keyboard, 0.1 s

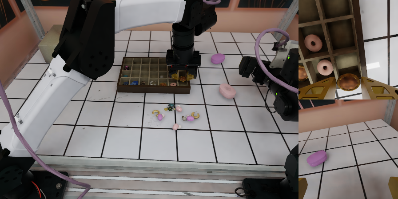R 358 367 501, 14 23 96, 98 11 -17, 93. L 110 410 494, 13 98 12, 98 -11 -18, 24. Camera 468, 0 72 69, 100 1 0

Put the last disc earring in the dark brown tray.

L> x1
